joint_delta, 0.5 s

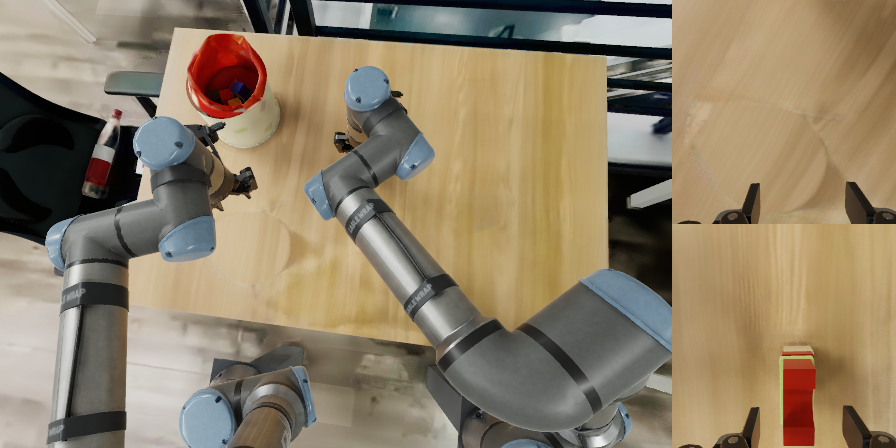R joints -48 -123 -77 -70 90 42, 608 64 109, -1 0 -100, 0 -100 0, 60. L joints -70 -82 -112 -77 90 -11, 441 325 220, -1 0 -100, 51 -86 0, 61. Camera 266 29 1027, 18 9 -98, 13 -99 -7

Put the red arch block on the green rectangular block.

R500517529456500499501 L500500500500500500499
